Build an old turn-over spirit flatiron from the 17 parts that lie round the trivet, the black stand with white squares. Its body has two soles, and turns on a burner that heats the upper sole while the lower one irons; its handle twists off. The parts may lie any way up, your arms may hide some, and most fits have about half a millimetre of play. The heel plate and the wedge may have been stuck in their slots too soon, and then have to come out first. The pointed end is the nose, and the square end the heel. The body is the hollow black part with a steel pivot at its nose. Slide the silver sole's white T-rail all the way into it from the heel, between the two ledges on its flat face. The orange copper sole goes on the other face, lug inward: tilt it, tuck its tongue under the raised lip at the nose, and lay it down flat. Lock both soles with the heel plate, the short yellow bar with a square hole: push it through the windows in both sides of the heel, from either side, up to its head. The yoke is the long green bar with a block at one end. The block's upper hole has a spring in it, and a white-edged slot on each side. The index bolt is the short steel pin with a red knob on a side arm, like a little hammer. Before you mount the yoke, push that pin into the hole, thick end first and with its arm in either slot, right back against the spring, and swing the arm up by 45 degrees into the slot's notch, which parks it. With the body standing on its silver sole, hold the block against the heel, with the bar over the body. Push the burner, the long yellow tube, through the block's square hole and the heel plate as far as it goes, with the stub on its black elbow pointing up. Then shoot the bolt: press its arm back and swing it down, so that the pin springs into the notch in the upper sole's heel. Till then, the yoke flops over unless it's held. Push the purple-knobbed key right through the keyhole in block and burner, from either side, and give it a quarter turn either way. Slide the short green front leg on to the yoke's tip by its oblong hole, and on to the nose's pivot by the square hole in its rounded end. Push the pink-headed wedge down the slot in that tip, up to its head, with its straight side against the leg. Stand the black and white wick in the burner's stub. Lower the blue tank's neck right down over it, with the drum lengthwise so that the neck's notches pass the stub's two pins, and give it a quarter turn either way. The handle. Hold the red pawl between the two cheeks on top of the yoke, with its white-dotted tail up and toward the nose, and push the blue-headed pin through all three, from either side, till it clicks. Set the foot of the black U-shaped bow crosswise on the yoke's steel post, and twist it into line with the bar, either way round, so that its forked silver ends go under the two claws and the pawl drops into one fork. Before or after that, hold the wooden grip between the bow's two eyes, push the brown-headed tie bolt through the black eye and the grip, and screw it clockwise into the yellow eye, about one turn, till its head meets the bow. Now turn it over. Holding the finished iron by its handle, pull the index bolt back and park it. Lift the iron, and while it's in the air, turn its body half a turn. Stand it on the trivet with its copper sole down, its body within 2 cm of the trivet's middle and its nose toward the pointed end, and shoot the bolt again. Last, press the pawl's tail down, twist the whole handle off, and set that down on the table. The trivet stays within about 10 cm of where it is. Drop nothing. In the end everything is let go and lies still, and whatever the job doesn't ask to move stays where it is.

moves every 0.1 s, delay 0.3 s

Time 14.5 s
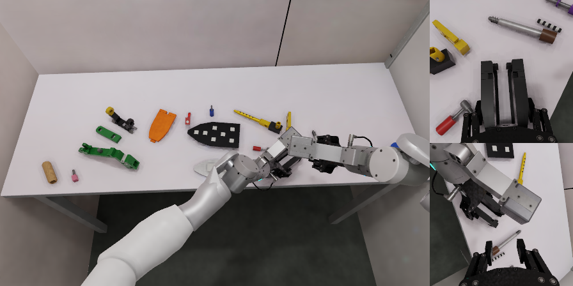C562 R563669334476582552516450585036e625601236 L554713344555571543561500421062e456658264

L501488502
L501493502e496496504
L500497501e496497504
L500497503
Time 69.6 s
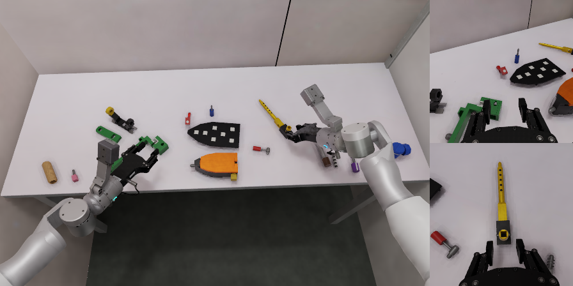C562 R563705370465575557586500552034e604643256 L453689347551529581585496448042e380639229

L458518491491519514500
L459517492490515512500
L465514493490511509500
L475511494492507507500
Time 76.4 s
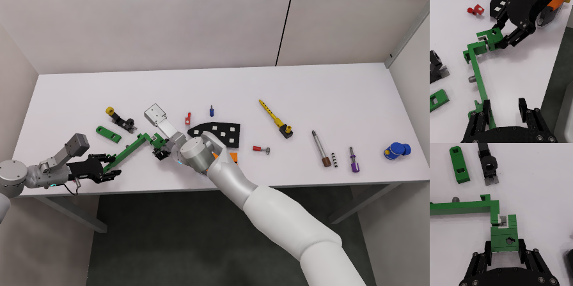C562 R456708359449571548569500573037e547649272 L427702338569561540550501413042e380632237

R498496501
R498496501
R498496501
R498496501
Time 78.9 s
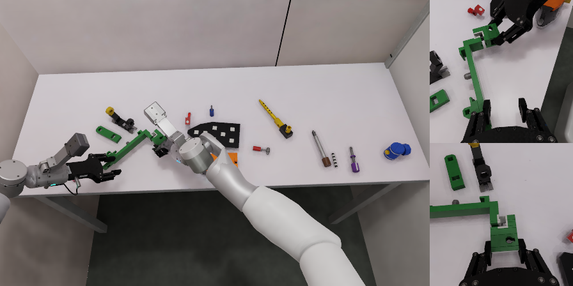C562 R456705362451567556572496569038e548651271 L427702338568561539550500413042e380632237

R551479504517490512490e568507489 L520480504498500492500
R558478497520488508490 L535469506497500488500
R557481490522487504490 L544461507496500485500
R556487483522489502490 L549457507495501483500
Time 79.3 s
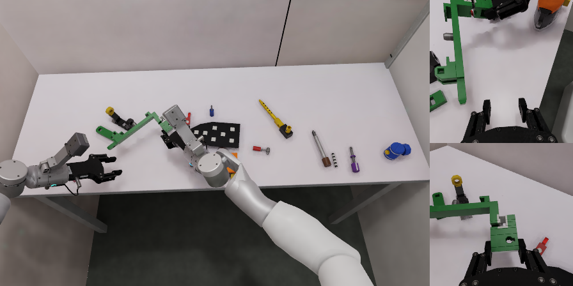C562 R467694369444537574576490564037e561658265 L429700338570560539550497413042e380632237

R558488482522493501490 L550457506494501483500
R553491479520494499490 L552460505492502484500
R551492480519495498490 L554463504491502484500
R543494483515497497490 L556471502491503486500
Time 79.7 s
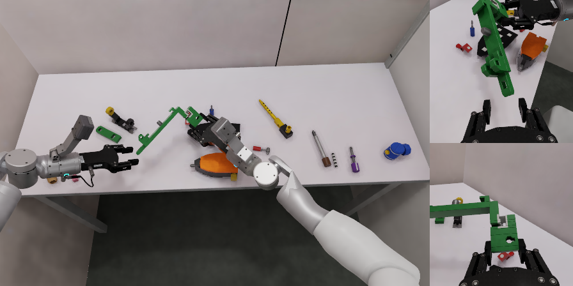C562 R488681365429505570566473570037e585657259 L446686340582546534548479415042e382634240

R537498487512499496490 L556480500491503489500
R526498490509499497490 L549492499493503494500
R520502494505500497490 L541501497495503498500e517515512
R512505498502501497490 L528505497497502500500e513512507
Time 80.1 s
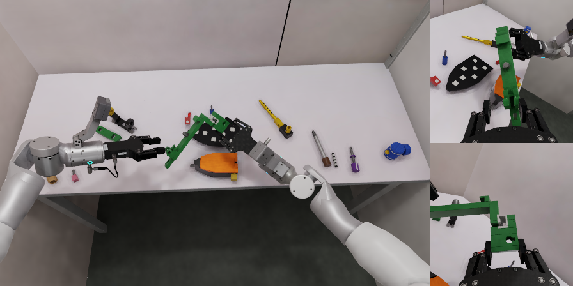C562 R506674357423488563560453564037e597655252 L468673341591532527539457419042e387637246

R506506500e501503495 L520505498499501500500
R503506500e499504496 L509503500
R503506500 L504500499
R502507500
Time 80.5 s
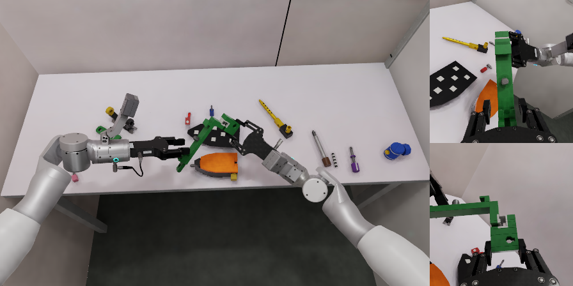C562 R512672355422485561558446561037e601653249 L483674340593531522535450421042e393642251

R502507500
R502507500
R502507500
R502507500
R502505500
R502503500
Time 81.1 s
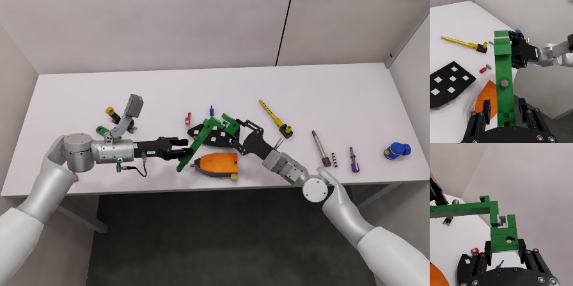C562 R512672355422485561558446561037e601654249 L484674340593531521535450421042e394643251

R502502500
hold
hold
hold
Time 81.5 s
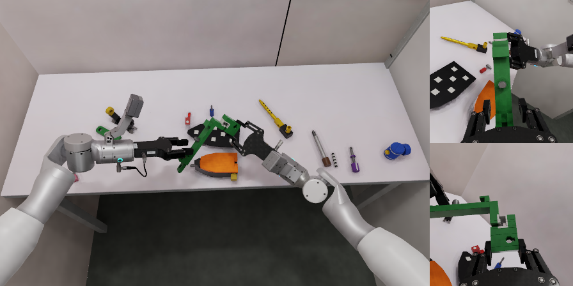C562 R512673355422486562558446561037e601654248 L484674340593531521535450421042e394643252

L508504502499501499500
L516507505499501497500
L518506505
L515505503
L508503502500500500460
L503501501500500500460
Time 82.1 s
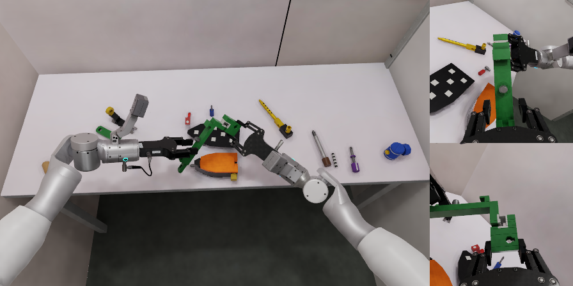C562 R513674355423486562558446561037e601654248 L488676341593529520533449421042e396644253

L500500501500500500472
L500500501500500500475
L500500501500500500475
L500500501500500500475
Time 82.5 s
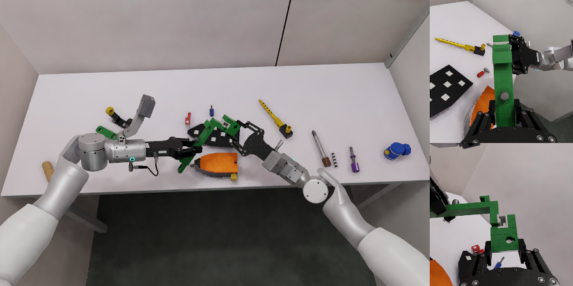C562 R512674355422486562558446561037e601654248 L491677341594529520533449421026e398645254

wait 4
R499500500500500500515
R500500500500500500515
R500500500500500500513
hold
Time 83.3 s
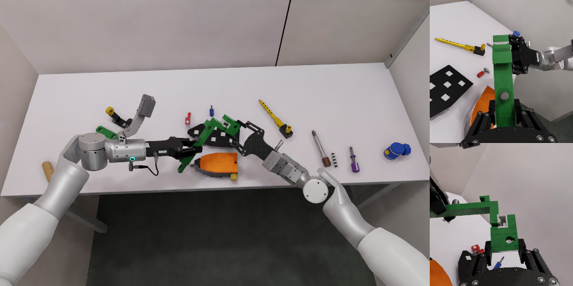C562 R513674355423486562558446561038e601654248 L491677341594529520533449421026e398645255

hold
hold
hold
R509502492
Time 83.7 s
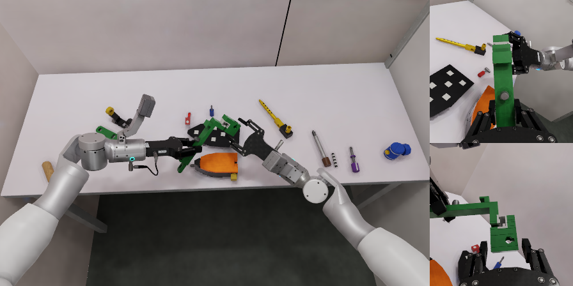C562 R513674355423486562558446561051e602654248 L491677342593529520533449421026e398645255

R519504485
R521505485
R517503488
R509501493
R503501498
R501503501505499494479
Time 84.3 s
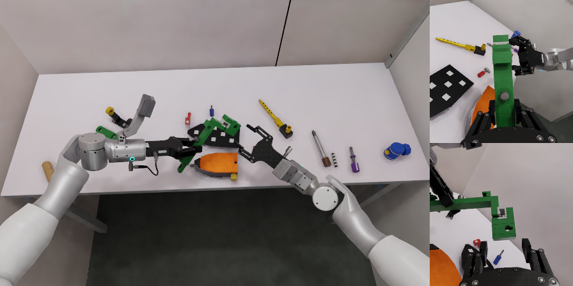C562 R519675350422486562558446561051e606652244 L491677341593529520533449421026e398645255

R503506503510499487479
R507510507516499479487
R509513507521497474500
R510513509523496473500
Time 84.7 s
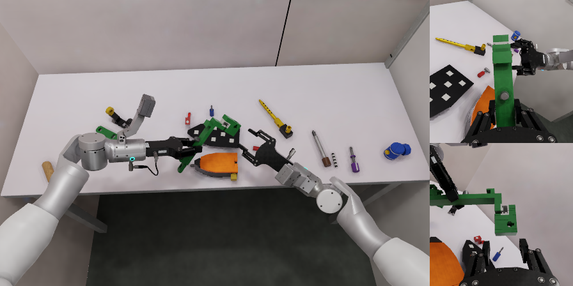C562 R520676349421488560554440559038e607651243 L491677341593529520533449421026e398645255

R510513509523495473500
R509513509523493473500
R508512509523491473500
R507511509523490474500
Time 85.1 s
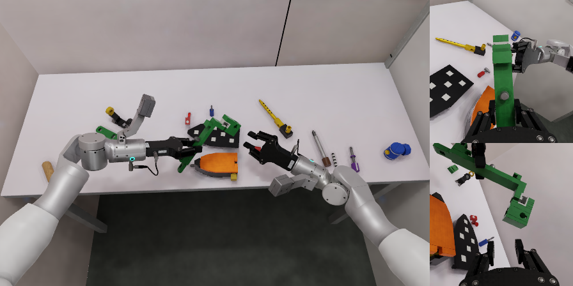C562 R523681351416502554522410537031e607649247 L491677341593529520533449421026e398645255

R506511508523488475500
R506512508522486475500
R506511508521485475500
R507510508521483476500
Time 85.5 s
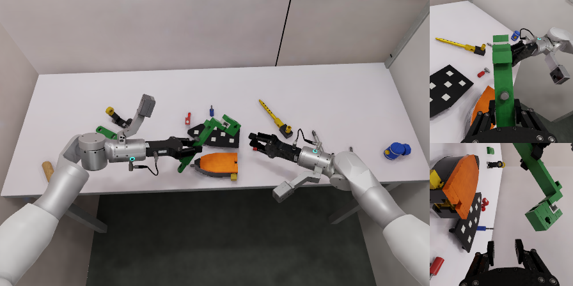C562 R525687353413520545480402503031e606644252 L491677341593529520533449421026e398645255

R507510508520482476500e490486519
R507510508519481475500
R506508507518479476500
R507509506516478476500
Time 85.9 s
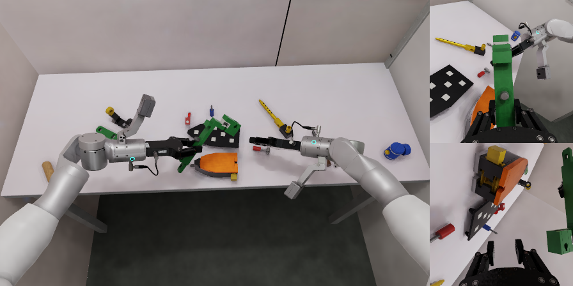C562 R528693354414541532449421466031e603639260 L491677341593529520533449421026e398645255

R508509506515477475500
R508508506514476474500
R508507506513476474500
R507507505511476475500
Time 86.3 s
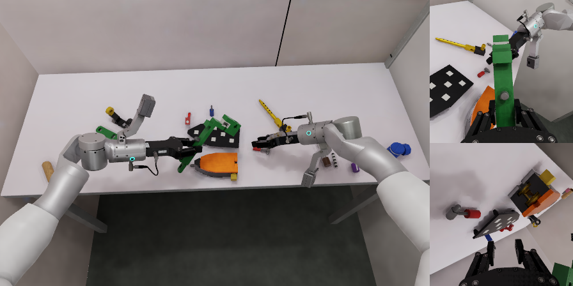C562 R530699356425564519443454432031e598631269 L491677341593529520533449421026e398645255

R507507504509476476500
R506505504506480479500
R506504504505484482500
R505502503504488487500e481481509
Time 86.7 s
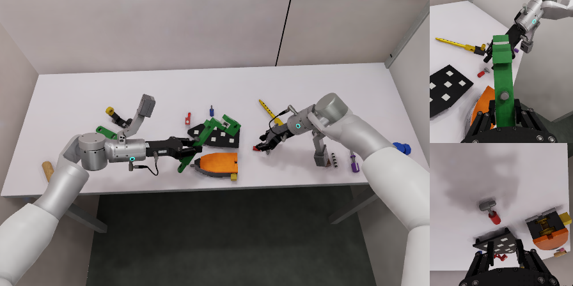C562 R534703356449585509462486409031e589622277 L491677341593529520533449421026e398645255

R503501502502492491500e484482507
R507501503502496493500
R503500502
hold
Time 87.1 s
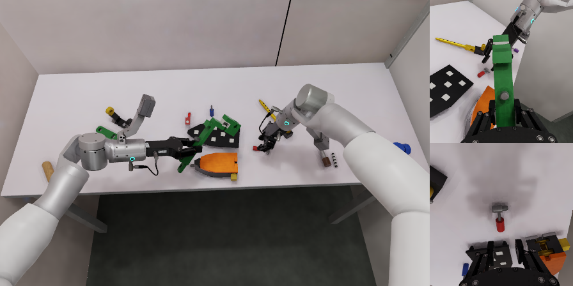C562 R535705357467594505481498402031e581616281 L491677341593529520533449421026e398645255

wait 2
R498508501
R495517501
R493522499
R494521500
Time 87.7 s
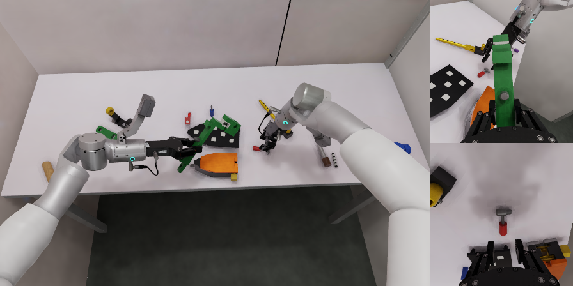C562 R536706358471595505483500401031e578615282 L491677341593529520533449421026e398645255

R495518501e483507503
R496515500e485505502
R503509501500500498470
R501503501500501499470
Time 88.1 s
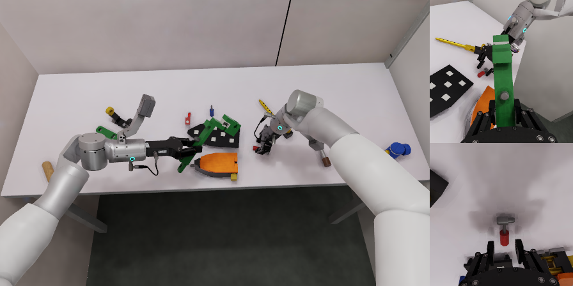C562 R533713358470595505483500401031e574619283 L491677341593529520533449421026e398645255

R500501500500500500483
R500501499500500500488
R500501499499500500488
R500500499499500500488
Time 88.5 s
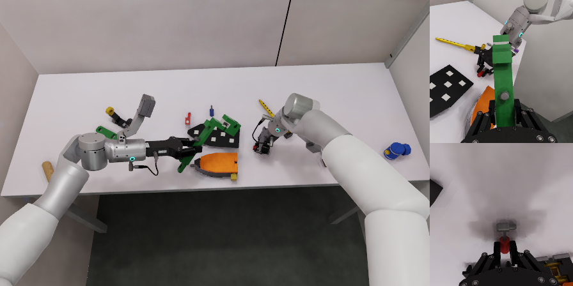C562 R533716358471595506482500402013e571620284 L491677341593529520533449421026e398645255

hold
hold
hold
hold
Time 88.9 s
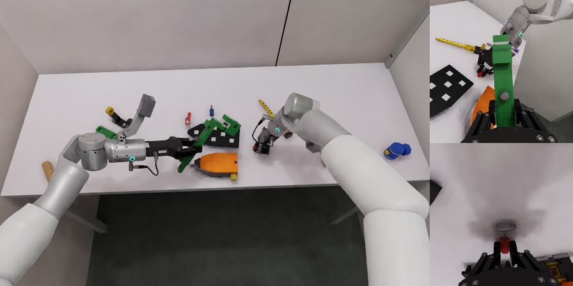C562 R533716358471595505483500402013e571620284 L491677341593529520533449421026e398645255

R500491500
R500482500
R500480501
R500483501
R499490500
R499496501
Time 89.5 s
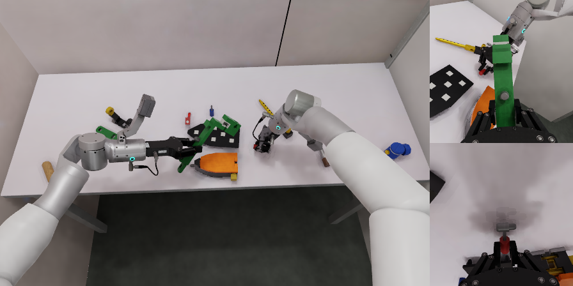C562 R533712358471596505482500402013e572618284 L491677341593529520533449421026e398645255

hold
hold
hold
hold
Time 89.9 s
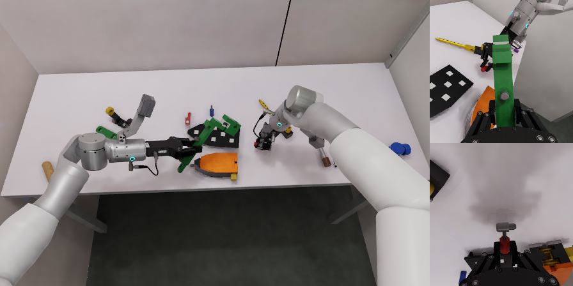C562 R533709358471596505483500402013e575615283 L491677341593529520533449421026e398646254

R495493491499498508490 L502500497494499495490
R491487483498495515490 L505501494487497490490
R488477472498493524490 L507506491477495485490
R482469464498492532490 L509506489471494482490
R482466459500494535490 L509507488469495480490
R480465458502496535490 L510507487468497479490
R478462460504499536490 L509508487469498480490
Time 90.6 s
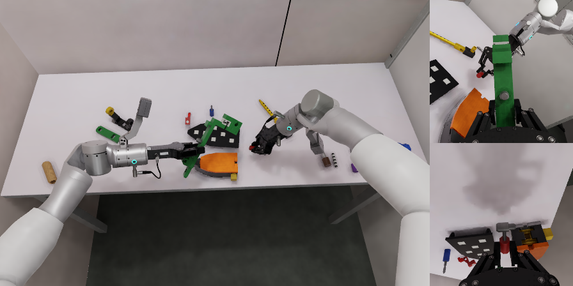C562 R527701349445584500492494400013e586615279 L494676339597517519525426438026e400649253

R476460465505502536490 L509507487470498480490
R474460480506507533490 L508506489475499483490
R472461494506511531490 L507507489479500486490
R476471510502513524490 L504504493485500489490
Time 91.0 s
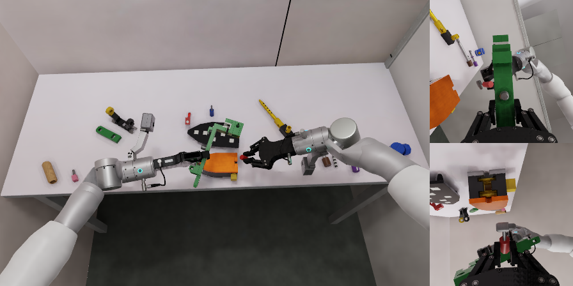C562 R518684334410544500499498400013e603620268 L498676334598496521500402479026e405657249

R481483520499513517490 L503506494490500493490
R486490520499510512490 L502504497495500497490
R492496516498508508490 L501503498e496495504
R497500509498504503490 Le495494505
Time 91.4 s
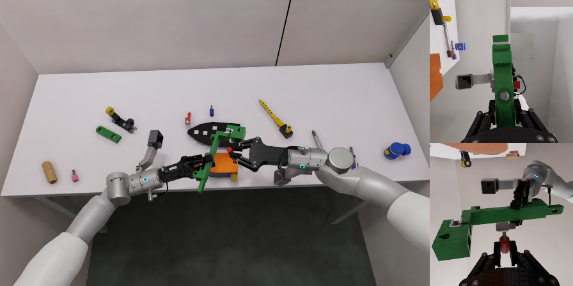C562 R508670335402505518482502402013e607628262 L500677331596483524481402506026e408662245

R499500502 L500503499
hold
hold
hold
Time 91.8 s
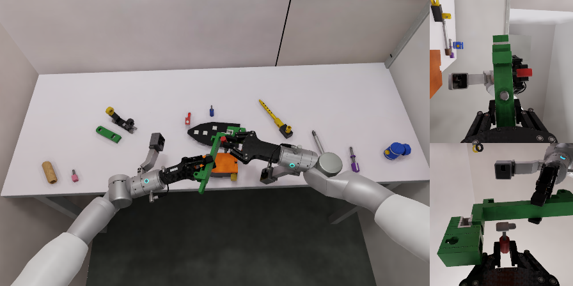C562 R505668340404497527473498404013e605632263 L500678330595482524479403509026e408661246

R502499504
R503500508
R504500509500501500490
R504500508
R502500504
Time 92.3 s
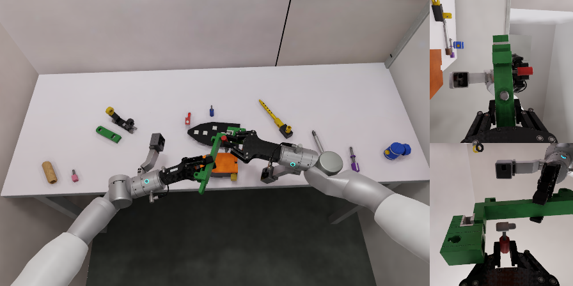C562 R505668341404497527473498404013e604632263 L500678330595482524479403509026e408661246

hold
R500499502
R501500505
R501500506
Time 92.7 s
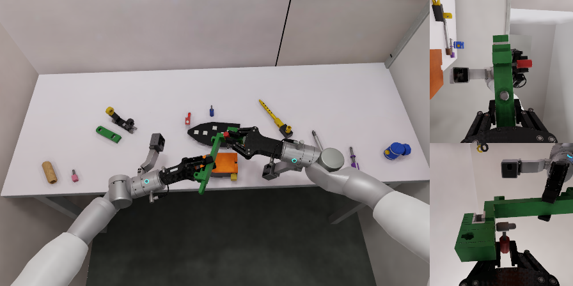C562 R507668344404497527473497404013e603633264 L500678330595482524479403509026e408661246

R502500506
R501499504
R500499502
hold
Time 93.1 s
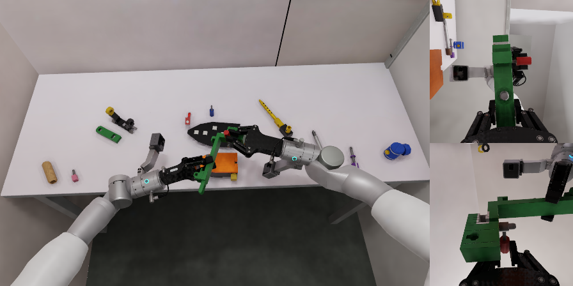C562 R507668345404497527473497404013e602633264 L500678330595482524479403509026e408661246

hold
R501499504
R502500507500502500490
R501500505
hold
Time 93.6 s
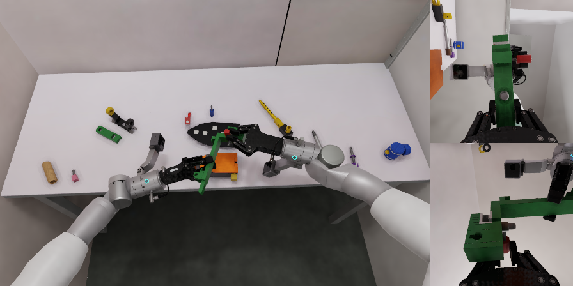C562 R507668346404497527473497404013e602633265 L500678330595482524479403509026e408661246

hold
hold
R501500504499499499490
R502500508
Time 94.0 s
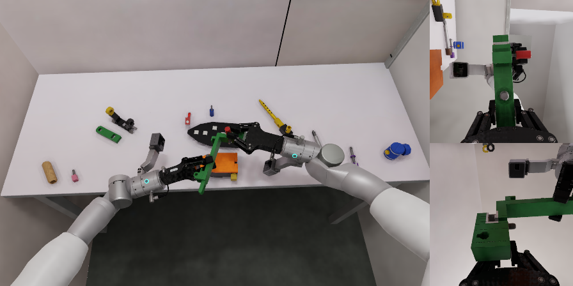C562 R508668348404497529471497404013e601633265 L500678330595482524479403509026e408661246

R503499511
R503500511
R502499507
R501499504
R501499502
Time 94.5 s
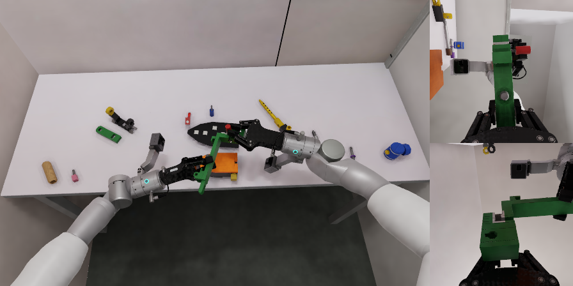C562 R508668350404498528472497404013e599633267 L500678330595482524480403509026e408661246

R501499502
R501499502
R501499502
R501499502
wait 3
R501499502
R501499503500501500490
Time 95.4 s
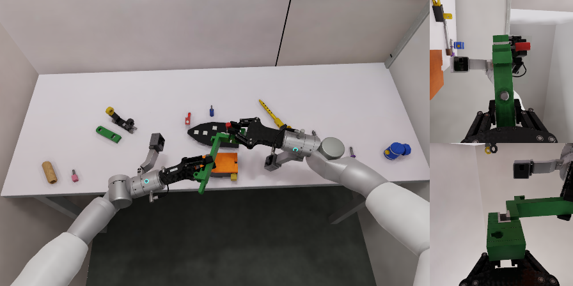C562 R508669351404498528472497404013e598634267 L500678331595482525480403509026e408661246

R501499502
hold
hold
hold
R500500502500501496490
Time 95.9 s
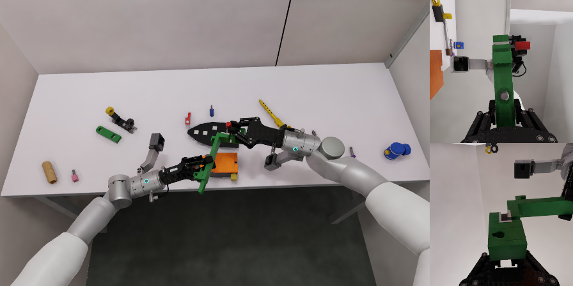C562 R508668352404498528472497404013e599633267 L500678331595482525479403509026e408661246

R498501502499501492490
R498501502498500491490
R498501502498500491490
R498501502498501490490
R498501502498501490490
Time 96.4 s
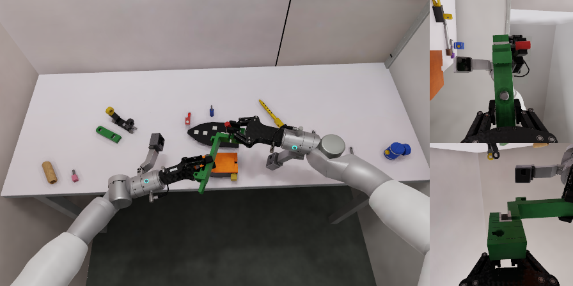C562 R508669352404505529471497404013e600631267 L500678331595482525480402509026e408661246

R499500501498500490490
R499500501498500490490
R499500502498500491490
R498501502498500491490
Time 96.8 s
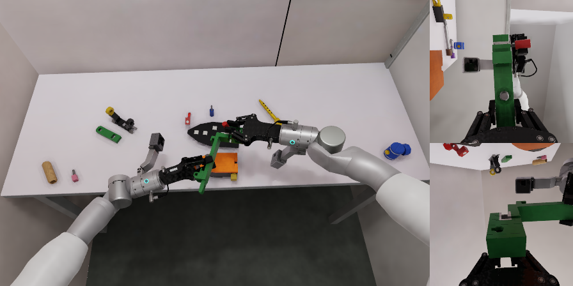C562 R506669352406520528471498404013e602625268 L500678331595482525480402509026e408661246

R498502502499500490490
R498502502499500490490
R498502502498500491490
R498502502498500491490
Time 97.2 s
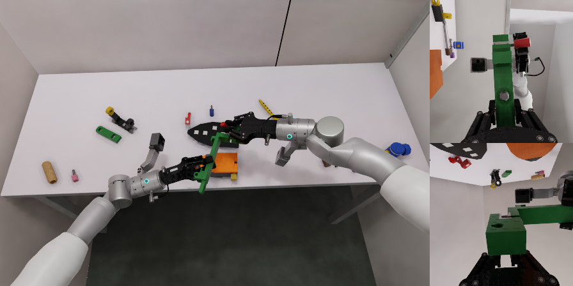C562 R505670353410534527471498404013e602619269 L500678330595482524479403509026e408661246

R498502502498500490490
R498502502498500490490
R498502502498500490490
R498502502498499490490
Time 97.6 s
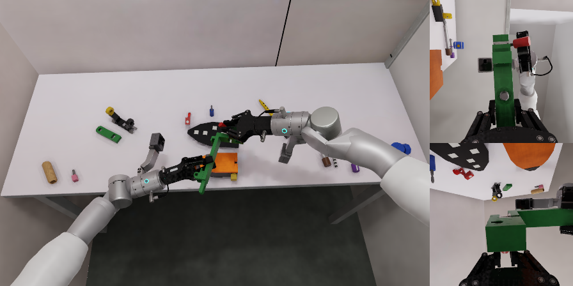C562 R504671353415546525471498404013e600615271 L500678330595482524479403509026e408661246

R499502502498499490490
R499502502498500491490
R499502502499500491490
R499503502499500490490
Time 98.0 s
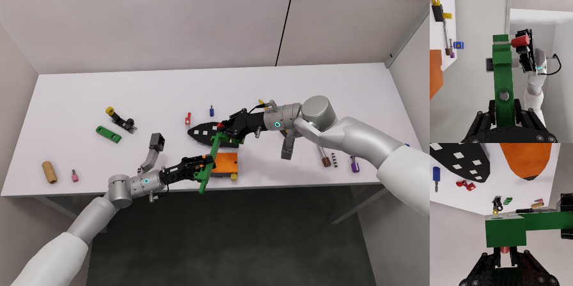C562 R503672353423559522471498404013e597610274 L500678330595482524479403509026e408661246

R499502502498499491490
R499502502498499492490
R499501503499500495490
R500500502
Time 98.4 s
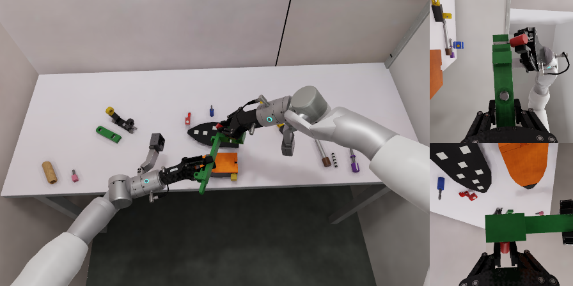C562 R503673353431570520471499404013e593606276 L500678330595482524479403509026e408661246

hold
hold
hold
hold
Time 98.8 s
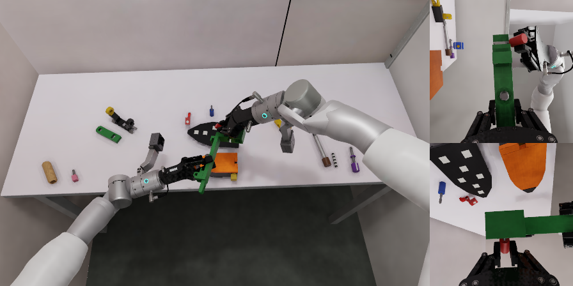C562 R502674353435574518471498404013e590604278 L500678331595482525479403509026e408661246

R500501499
R499501497
R499500497500500500514
R499500498500500500514
R499500498500499500511
R499502497 L498496503
R499502497 L498496503
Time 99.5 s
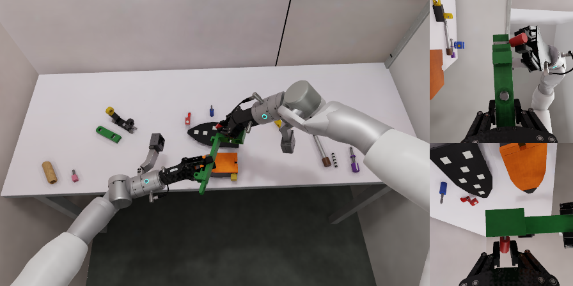C562 R503673353435574519471500404020e591604277 L500679330596483524480402509026e408661246

R500503497 L499497502
R500503497 L499497502
R505496496 L498497502
R511490494 L498497502
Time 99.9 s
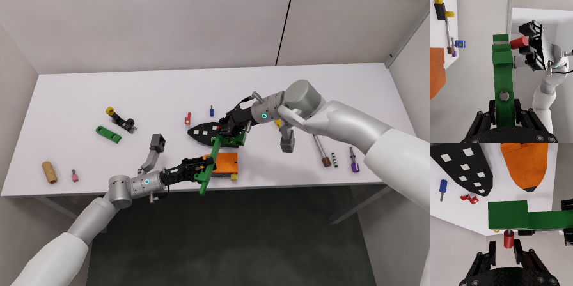C562 R502673353435574519471500404026e591604277 L501679330596483524480402509026e408661246

R512489494 L498497503
R509492493 L498497503
R504498494 L498498502
R501502496 L498498502
R499503496 L498497503
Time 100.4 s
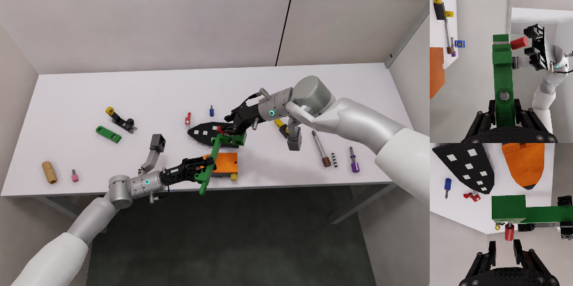C562 R506668353435574520471500404026e594602275 L501679330596483524480402509026e408661246

R499503496 L498497503
R499503496 L498498503
R499503496 L498498503
R499503496 L498498503
R499503496 L498498502
R500503497 L498497502
R500502499 L498498502
